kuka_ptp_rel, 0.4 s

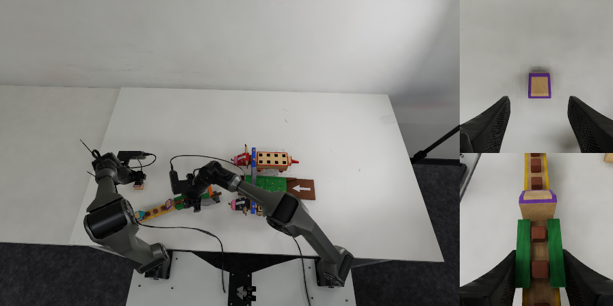R joints 59 135 -118 26 59 -59, 211 221 81, -16 48 -87, 95 31 0, 42. L joints 31 95 -58 -7 52 33, 283 441 76, 14 0 -99, 3 -100 0, 60. Camera -81 34 996, 48 3 -88, 4 -100 -1

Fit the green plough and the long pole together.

R: PTP_REL {A1 -0.04, A2 0.06, A3 0.17, A4 0.06, A5 -0.24, A6 -0.14}
R: GRIP(0.0)
L: GRIP(59.8)
